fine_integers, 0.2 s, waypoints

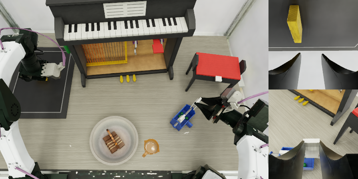R 277 -304 167, 68 72 -14, 73 -68 5, 28. L 435 415 78, 0 20 -98, -100 0 0, 40. Camera 12 -44 826, 43 -2 -90, 0 -100 2
27712,-30431,16701,-18733,-8608,-16619,2755,43470,41536,7831,-21209,21129,2054,4038

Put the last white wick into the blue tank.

27514,-29830,15701,-18995,-8055,-16622,0,43398,41437,7901,-21159,21162,1996,4046
